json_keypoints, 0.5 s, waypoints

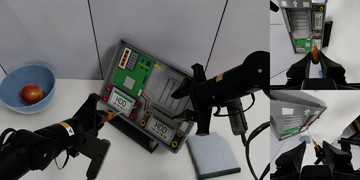R 357 -56 279, 16 58 -80, -98 -1 -21, 52. L 342 134 235, 68 -37 -63, -52 37 -77, 24. Camera 28 19 774, 61 5 -79, 6 -100 -2
{"right": {"points": [337.5, -126.2, 374.6, 392.2, -55.9, 286.5, 321.8, -56.5, 271.7]}, "left": {"points": [260.4, 178.4, 311.0, 330.4, 141.8, 218.0, 353.2, 125.9, 251.7]}}

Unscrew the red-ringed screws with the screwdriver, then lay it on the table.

{"right": {"points": [338.2, -126.3, 374.4, 392.1, -55.5, 286.2, 321.7, -56.7, 271.6]}, "left": {"points": [266.3, 175.2, 306.4, 342.8, 134.5, 222.8, 353.1, 127.2, 238.2]}}
